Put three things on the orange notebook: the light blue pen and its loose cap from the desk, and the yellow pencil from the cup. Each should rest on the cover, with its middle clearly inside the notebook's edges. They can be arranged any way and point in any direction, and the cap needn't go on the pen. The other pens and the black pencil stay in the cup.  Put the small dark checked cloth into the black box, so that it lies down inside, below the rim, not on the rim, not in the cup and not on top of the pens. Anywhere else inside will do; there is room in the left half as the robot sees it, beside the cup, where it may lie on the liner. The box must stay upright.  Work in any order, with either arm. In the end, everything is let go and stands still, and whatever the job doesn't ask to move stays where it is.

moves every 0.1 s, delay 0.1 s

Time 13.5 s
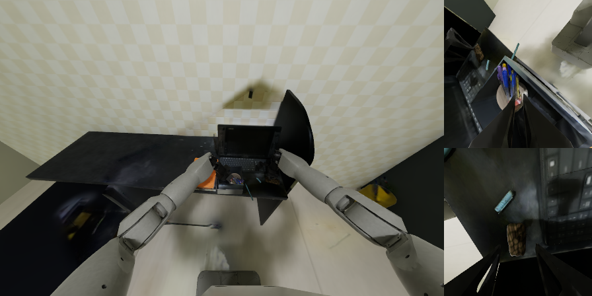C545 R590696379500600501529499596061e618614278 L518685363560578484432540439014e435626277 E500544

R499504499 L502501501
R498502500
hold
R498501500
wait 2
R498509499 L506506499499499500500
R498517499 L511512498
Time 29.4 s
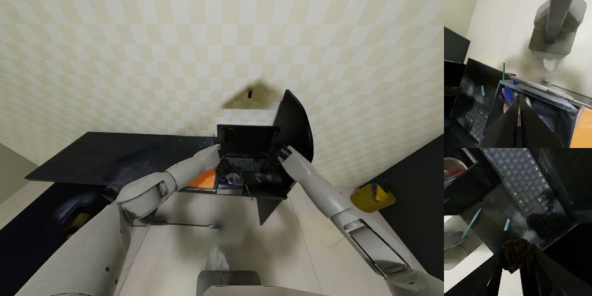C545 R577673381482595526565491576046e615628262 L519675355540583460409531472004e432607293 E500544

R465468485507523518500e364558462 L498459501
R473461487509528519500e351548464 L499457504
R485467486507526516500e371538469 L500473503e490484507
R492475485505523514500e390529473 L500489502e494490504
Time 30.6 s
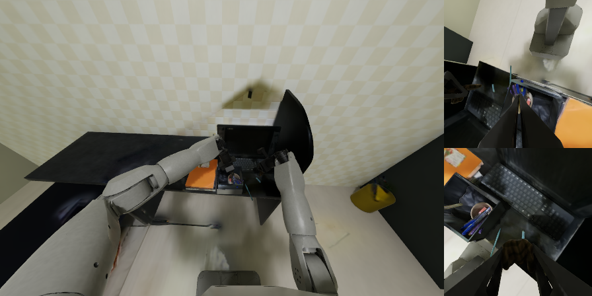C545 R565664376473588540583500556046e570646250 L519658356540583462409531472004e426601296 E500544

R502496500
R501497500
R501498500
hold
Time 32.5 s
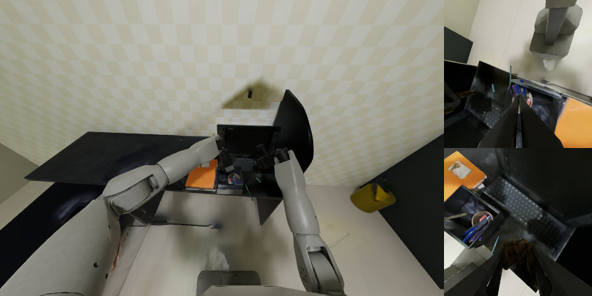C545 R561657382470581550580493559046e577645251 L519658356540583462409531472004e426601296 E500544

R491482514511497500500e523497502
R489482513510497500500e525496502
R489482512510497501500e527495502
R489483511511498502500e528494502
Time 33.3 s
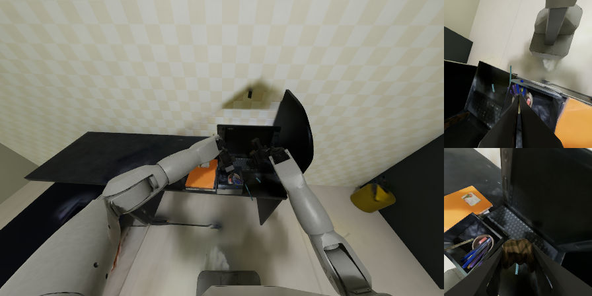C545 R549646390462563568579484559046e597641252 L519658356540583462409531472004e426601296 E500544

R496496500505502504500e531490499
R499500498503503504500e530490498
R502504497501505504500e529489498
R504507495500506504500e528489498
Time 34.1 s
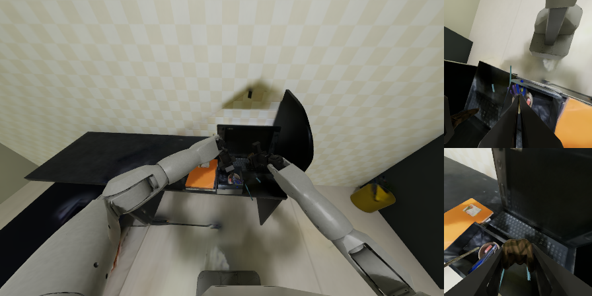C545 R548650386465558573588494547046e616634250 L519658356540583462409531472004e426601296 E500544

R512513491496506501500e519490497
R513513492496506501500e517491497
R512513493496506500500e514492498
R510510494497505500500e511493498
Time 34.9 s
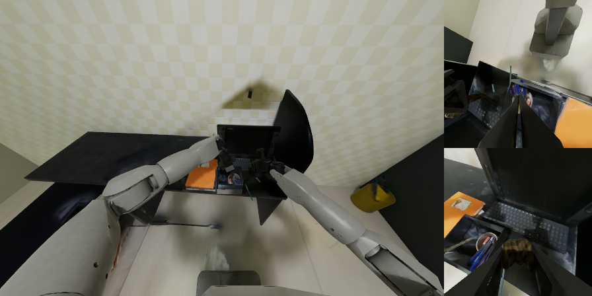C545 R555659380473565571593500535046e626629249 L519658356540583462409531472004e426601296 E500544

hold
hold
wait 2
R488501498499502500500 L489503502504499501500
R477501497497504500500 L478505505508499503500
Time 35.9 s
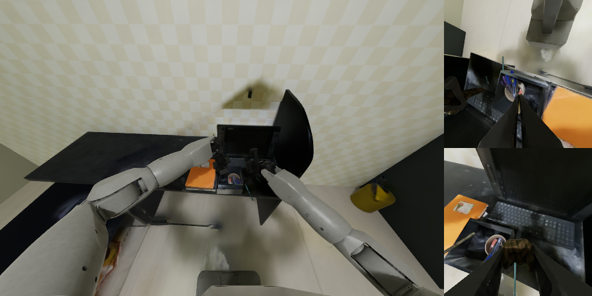C545 R543660378477568570596502529046e617633251 L508661358536590475408530475004e417600292 E500544

R473493502498505501500 L472505506511499503500
R465496497497504502500e476506512 L471505506511499503500
R463500494496503502500e478503513 L470506505510499504500
R466499496497503501500 L470506505510499504500
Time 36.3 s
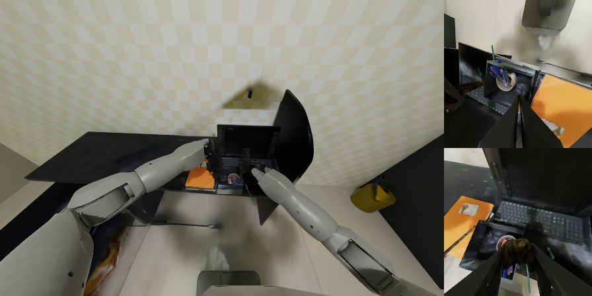C545 R532660376481571568597504523046e609636254 L497664361532594489407529479004e408599287 E500544

R471496501498505501500 L471505505510499503500
R465497498497504502500 L471505505510499503500
R463499494496504502500e470505509 L470506506510498504500
R464500494496504501500e472503510 L471507505510498504500e480493486
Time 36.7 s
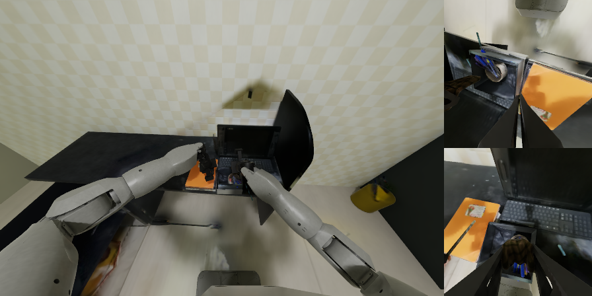C545 R522659375486573567599505515046e598638257 L486666363527596503406527482004e400599281 E500544

R467499497497504501500 L472508505511499504500e480493486
R469500499497505501500 L470509505511499505500
R467506496495503503500 L471509506510499504500
R468512495493502503500 L473511505508499503500
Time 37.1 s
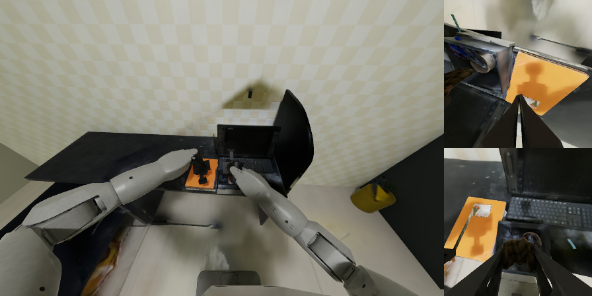C545 R511660374490576564599505509046e587640259 L475669366522596519404525484004e394597276 E500544

R478520495492500503500e463509490 L474514504507499503500
R482533490490498504500 L475515505507499503500
R489537492490497503500 L476518504507499503500
R500533498492499501500 L476520504507499503500
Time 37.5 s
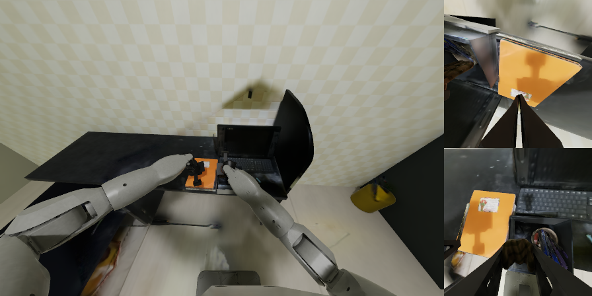C545 R503667372486582556599511509046e576642258 L466673370518594530404523486004e389597271 E500544

R500531500493499501500 L477521504507499503500
R497529499493499501500e505494510 L478522504508499503500
R497527503493499501500e505492515 L483522502505500502500
R499524508494499501500 L486524500
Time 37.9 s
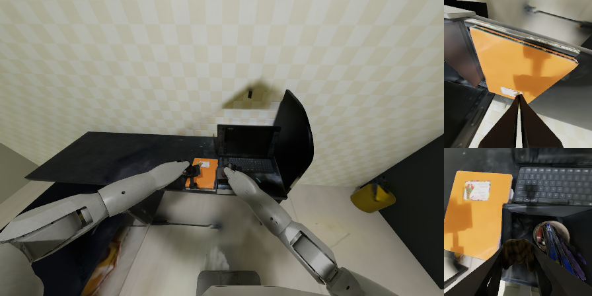C545 R502681371484587546599513509046e576642259 L458680372515590541403522487004e388598268 E500544

R505521516497500501500 L492524500
R502518518 L498523501
R500512519500500502500e506487521 L505517499
R500508518e508486522 L507511498
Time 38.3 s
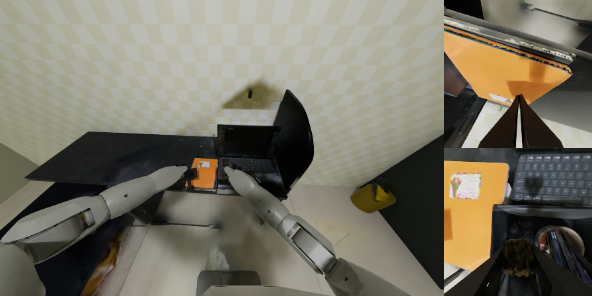C545 R503691376482589542598516509046e576638265 L453690372513590541403520486004e388600267 E500544

R502503518501499502500 L504505499
R507500515 L501502501
R506503510 L501503500
R502504507 L502503499
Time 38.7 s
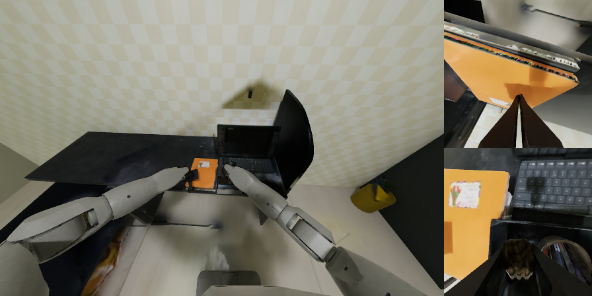C545 R503691381480588543598518510046e578635271 L454691372514590541403521487004e389601267 E500544

R500505506e504491512 L503503499
R498504506500499501500e506490513 L503504499
R499500510 L503504500
R506498515 L502504500
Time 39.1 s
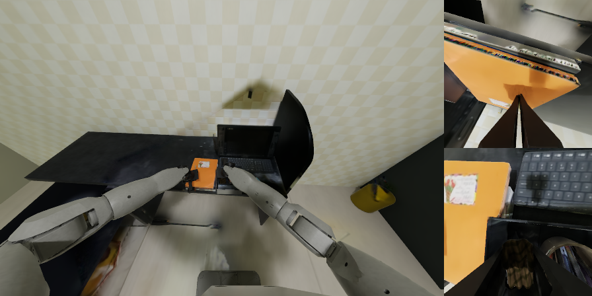C545 R501694382478588542597520511046e579632274 L454692372514590541403521487004e389602267 E500544

R505501509 L502503499
R501501503 L503502499
Re503497504 L503501499
R499500500500500500514e503497503 L503501499500500500519
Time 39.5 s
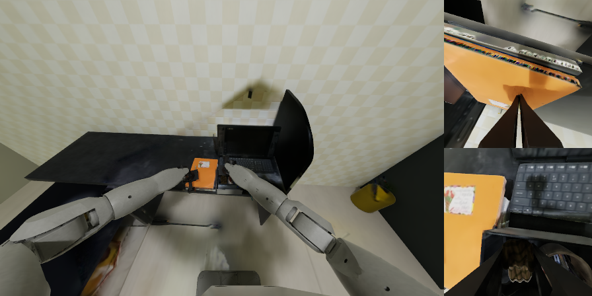C545 R503693385479588543598518510046e579631275 L454692372514590541403521487004e390602267 E500544

R501500500500500500511 L502501499500500500519
R502499502500500500507 L502501499500500500512
hold
hold
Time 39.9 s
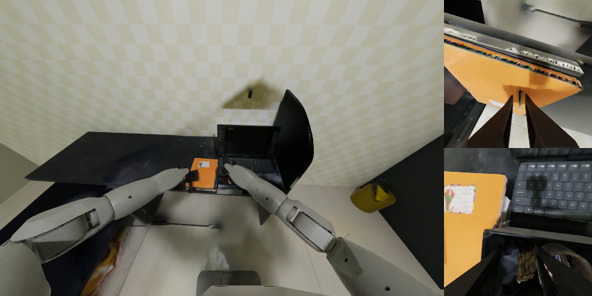C545 R503694385479588543598519510056e579631276 L454693372514590541403521487021e390602267 E500544

hold
hold
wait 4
R503477496503496499500 L499476495
R506454492507491497500 L498453490
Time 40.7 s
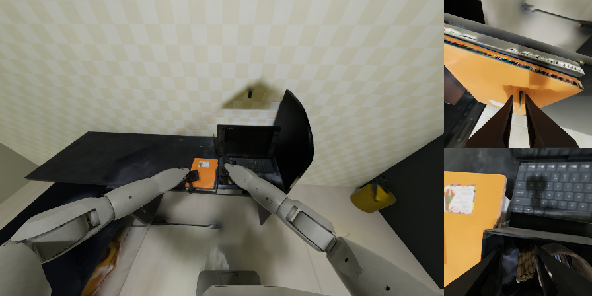C545 R503693385479588543598518512056e581630276 L455692371514590541403521487021e389601266 E500544

R514448488509490497474 L490449485500500499529
R522457488509491496474 L476456487501500500529
R528476486507496496485e547489496 L472470485501499501518
R530489486505500497500e543489495 L475481481
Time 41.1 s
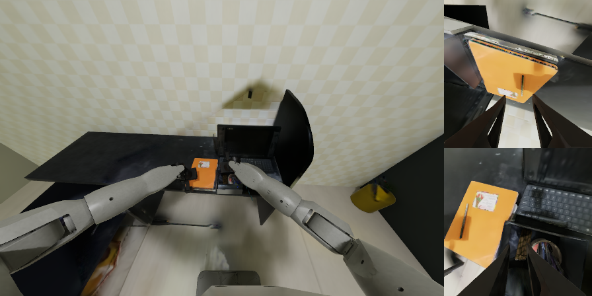C545 R506674380475583550596513525029e594629274 L452677365515590541403522487048e381595261 E500544

R530497487504501499500 L478485481
R531497489504501499500 L480486480
R529500486504501499500 L479486480
R527503484503501499500 L476486481
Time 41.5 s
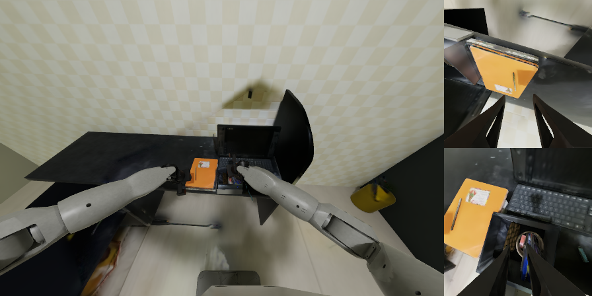C545 R518672375478581555596509525029e609626270 L444671356514590540403521488049e373588253 E500544

R527503484503501499500e531492486 L476485481
R527502485503501499500e531491487 L478485481
R530500487504501499500 L478485481
R529497489504501500500 L478485481
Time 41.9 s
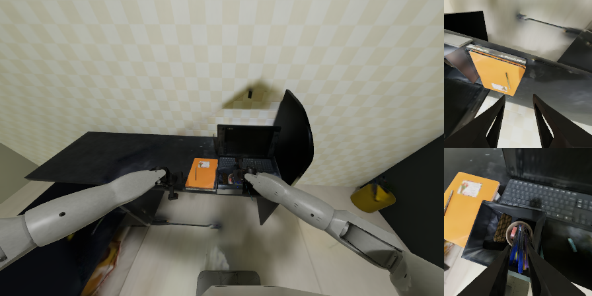C545 R528674369479579558597508525029e620624264 L437666349514590540403520487049e367581245 E500544

R528499486504500499500 L485490489
R528502484503501499500 L492495496
R528503484503501499500 L498498501
R526504484503501499500 L501498501
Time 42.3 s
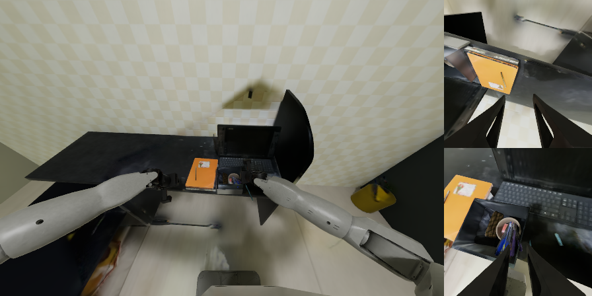C545 R538673364480576562597506524029e630621258 L432664345513591541403520486049e364578241 E500544

R527505485504501499500 L501498501
R526507485505501499500 L501498501
R522515485504500498500
R518521486504500498500
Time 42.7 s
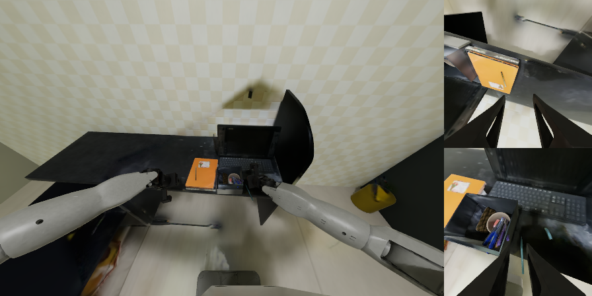C545 R547674360481572567597504523029e636619252 L432663346513590541403520486049e364578241 E500544

R507526490503499499500
R499529494502499499500
R495527498502500499500e488513495
R490521500502499500500e487514496
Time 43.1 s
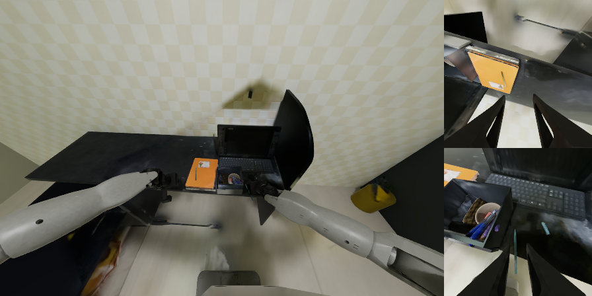C545 R551684357482570570597500524029e638620248 L432663346513590541403520486049e364578241 E500544

R489520497501499501500
R493511498
R497508500
R497508500
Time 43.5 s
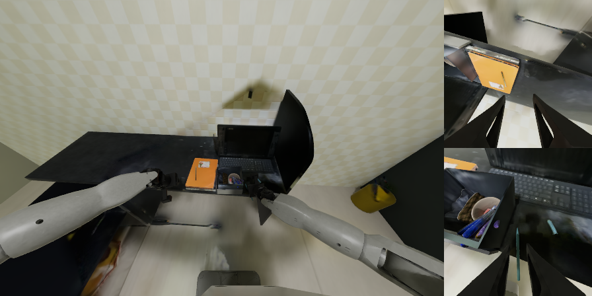C545 R549690357482569570597501525029e635623247 L432663346513590541403520486049e364578241 E500544

R496509500
R495509499
R495509498
R496508499
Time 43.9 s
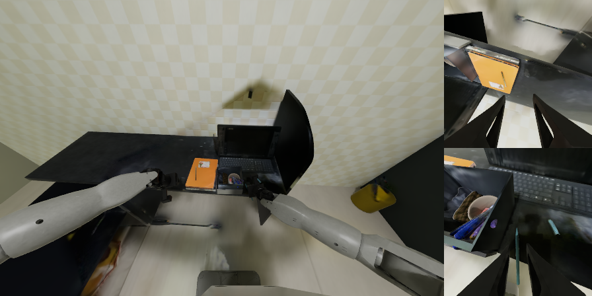C545 R549693358482568571597500524029e634624247 L432663346513590541403520486049e364578241 E500544

R496508498
R496505499
R496502498
R496500499
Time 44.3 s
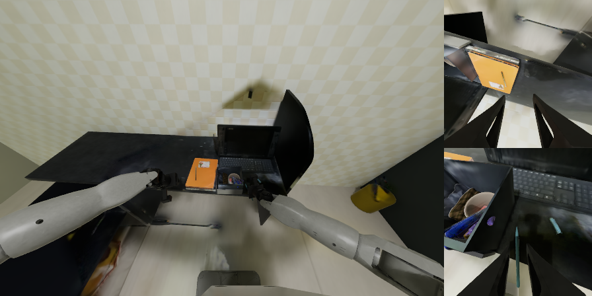C545 R549695358482568571597500524029e633625247 L432663346513590541403520486049e364578241 E500544

R496500499
R496500499
R496500499
R497500499
R498500499
hold
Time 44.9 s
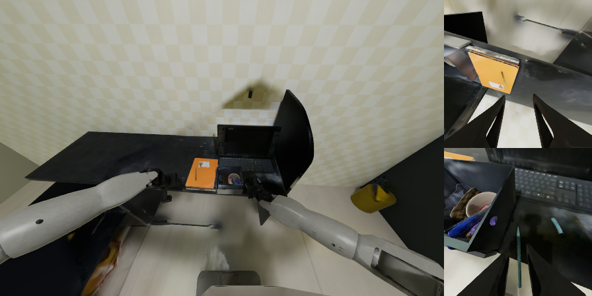C545 R548695357482568571597501525029e632625247 L432663346513590541403520486049e364578241 E500544

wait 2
R500509498
R501517497500499499500
R501516496
R501516495
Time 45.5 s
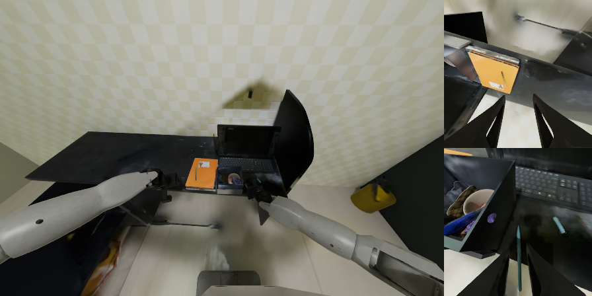C545 R548700356482569570597500526029e631626247 L432663346513590541403520486049e364578241 E500544

R501513498499500500500
R501512498
R502509499
R501509498
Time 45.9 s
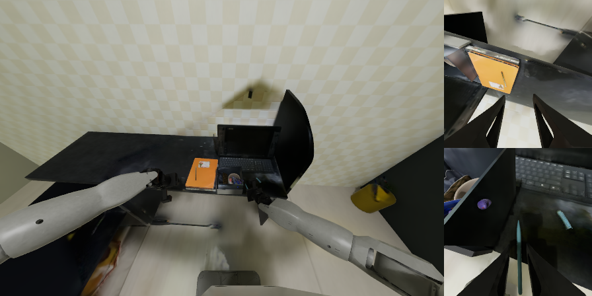C545 R548703356481569570597500526029e630627246 L432663346513590541403520486049e364578241 E500544

R500509498
R500507499
R500507499
R500507500
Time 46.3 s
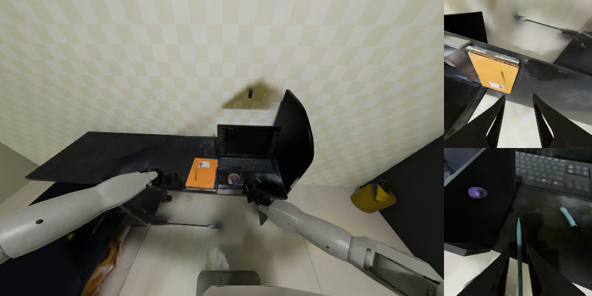C545 R548706356481569570597500526029e629628246 L432663346513590541403520486049e364578241 E500544

R500507500
R500504499
hold
R500501499499500500471
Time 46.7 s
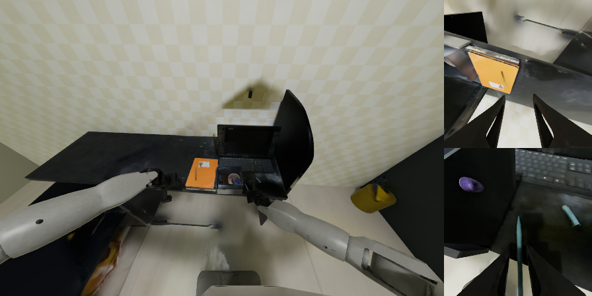C545 R548708356481569570597500526029e629628246 L432663346513590541403520486049e364578241 E500544

R500501499499500500471
R501501499500500500484
R500500500500500500493
R500501500499500500493
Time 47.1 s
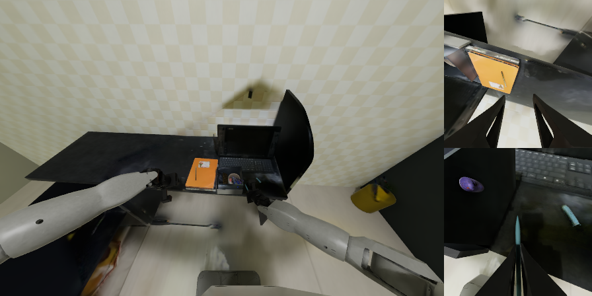C545 R548708356481569570597500526008e629628246 L432663346513590541403520486049e364578241 E500544

R500501500499500500493
R501500500
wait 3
R500477500
R501453500
R500436501
R505432507
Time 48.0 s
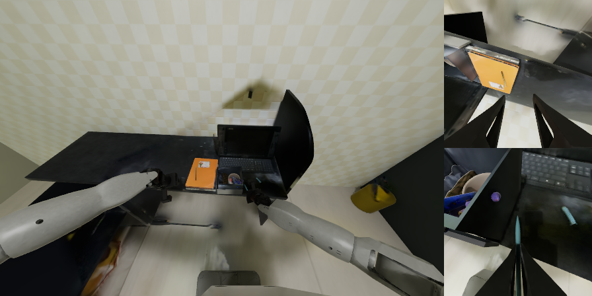C545 R546699353481571568596501527008e632626246 L432663346513590541403520486049e364578241 E500544

R496440510
R485448510
R476465512
R471477512
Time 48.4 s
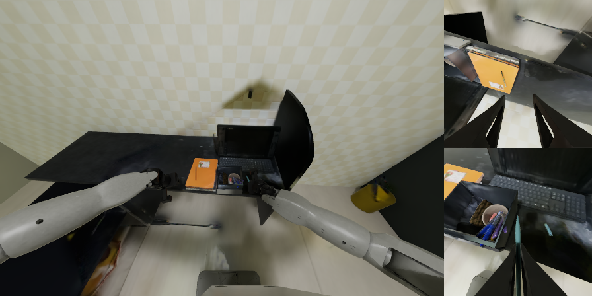C545 R544676358482570569597499526008e634622249 L432663346513590541403520486049e364578241 E500544

R469489512
R470493513e474515511
R472496514e472515510
R470496514
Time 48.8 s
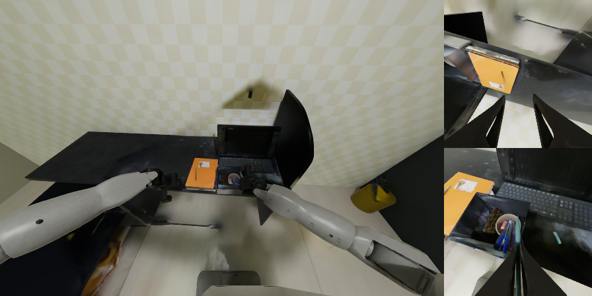C545 R533674362481570569597500526008e626626254 L432663346513590541403520486049e364578241 E500544

R470497513
R471498514
R471494516
R471494516502499500493
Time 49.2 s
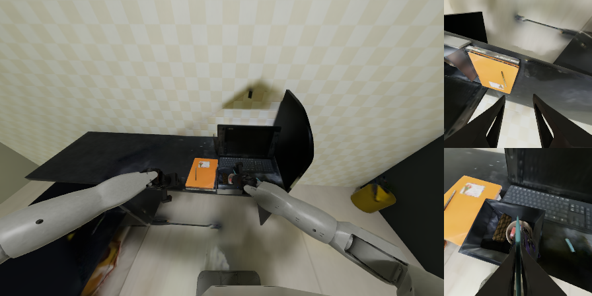C545 R524675366481571568597501526008e617629258 L432663346513590541403520486049e364578241 E500544

R471494516e470509510
R472496515e468510508
R470496514
R469499511
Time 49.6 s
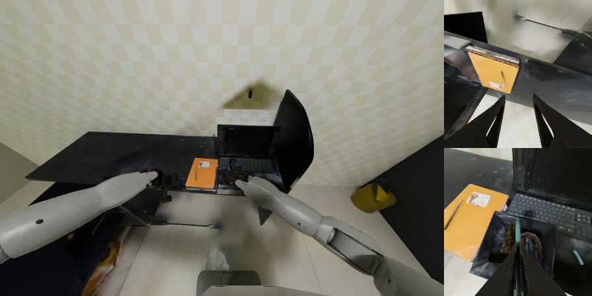C545 R513673372481570569596500527008e605632264 L432663346513590541403520486049e364578241 E500544

R470498512
R471494515
R471492516
R471493516e468502510
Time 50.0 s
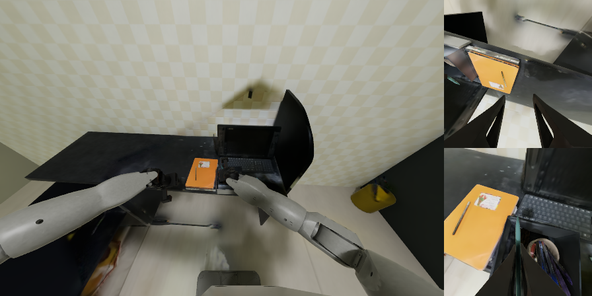C545 R503675375480570568596501527008e596633267 L432663346513590541403520486049e364578241 E500544

R471495515e467502509
R469496513
R470497512
R471495515
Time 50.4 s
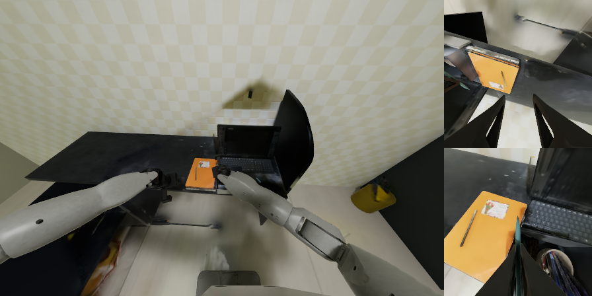C545 R492675380481571568596500527008e583633272 L432663346513590541403520486049e364578241 E500544

R471493516
R470493516
R469494515
R470495514
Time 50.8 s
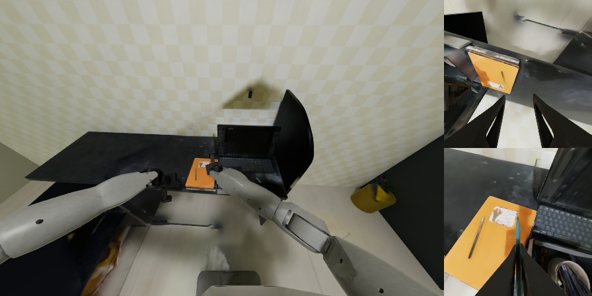C545 R482675386481571568596500527008e572631276 L432663346513590541403520486049e364578241 E500544

R471496514e466494507
R471498515e466492507
R473506512
R476512510
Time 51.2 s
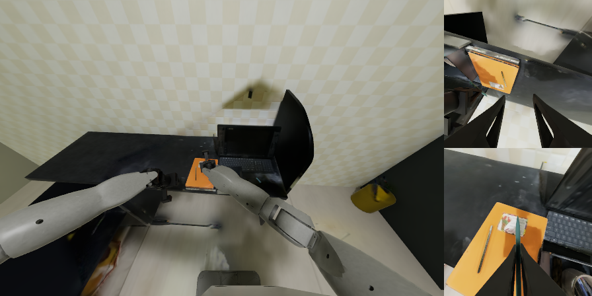C545 R473676390481570568596500527008e562629278 L432663346513590541403520486049e364578241 E500544

R487517508
R495519505
R499515502
R501512502
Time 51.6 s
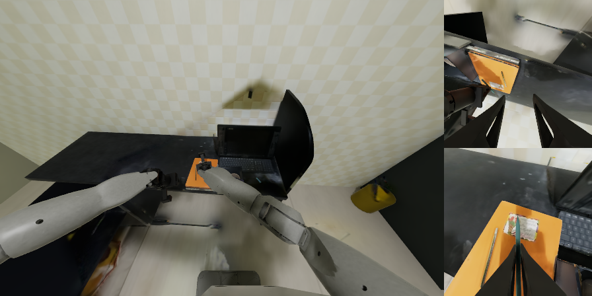C545 R467683392480570568596501528008e555627280 L432663346513590541403520486049e364578241 E500544

R500510502
R498509501
R497506501
R498504501e500497504
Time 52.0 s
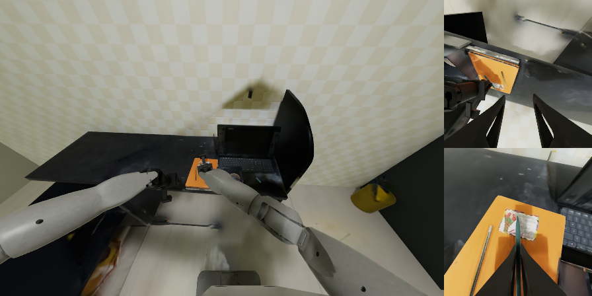C545 R468689392481570568596500527008e553627280 L432663346513590541403520486049e364578241 E500544

R499504502e501496504
R501504503
R503502506
R501501504
